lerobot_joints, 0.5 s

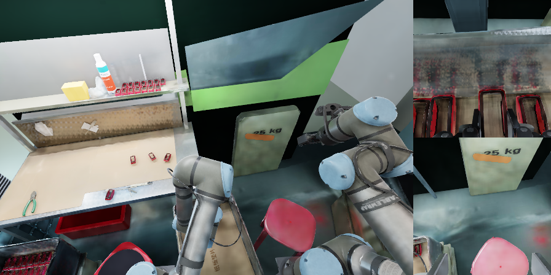R joints -73 -55 -111 -78 82 15, 380 -365 427, 49 -1 -87, -1 -100 1, 88. L joints -114 -150 -133 37 106 -31, 410 59 -190, 49 9 -87, 17 -98 0, 30. Camera -110 67 987, 71 -2 -71, -6 -100 -3
{"right_j1.pos": -73.0, "right_j2.pos": -54.9, "right_j3.pos": -111.0, "right_j4.pos": -77.6, "right_j5.pos": 82.5, "right_j6.pos": 15.5, "right_grip.pos": 100, "left_j1.pos": -114.0, "left_j2.pos": -149.9, "left_j3.pos": -133.2, "left_j4.pos": 36.7, "left_j5.pos": 106.2, "left_j6.pos": -30.8, "left_grip.pos": 34}

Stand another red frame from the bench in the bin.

{"right_j1.pos": -73.0, "right_j2.pos": -54.9, "right_j3.pos": -111.0, "right_j4.pos": -77.6, "right_j5.pos": 82.5, "right_j6.pos": 15.5, "right_grip.pos": 100, "left_j1.pos": -116.4, "left_j2.pos": -153.4, "left_j3.pos": -129.1, "left_j4.pos": 35.2, "left_j5.pos": 107.2, "left_j6.pos": -33.1, "left_grip.pos": 14}
